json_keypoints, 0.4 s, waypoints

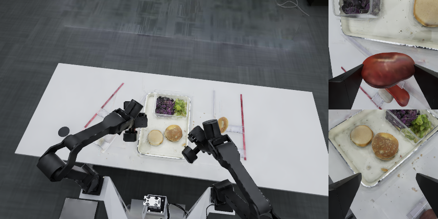R 210 -157 139, 38 40 -83, 74 -67 2, 85. L 305 136 98, 48 -6 -88, -88 -8 -47, 74. Camera -91 -36 999, 46 3 -89, 9 -100 2
{"right": {"points": [163.8, -204.1, 239.2, 171.0, -121.6, 137.9, 248.6, -191.8, 140.3]}, "left": {"points": [247.4, 142.6, 203.4, 263.2, 132.0, 75.9, 346.0, 139.1, 120.4]}}

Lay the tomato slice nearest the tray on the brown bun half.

{"right": {"points": [163.6, -203.6, 238.4, 170.5, -120.5, 137.2, 248.8, -191.7, 139.4]}, "left": {"points": [223.7, 119.2, 182.3, 251.8, 64.0, 69.6, 326.6, 103.9, 106.7]}}
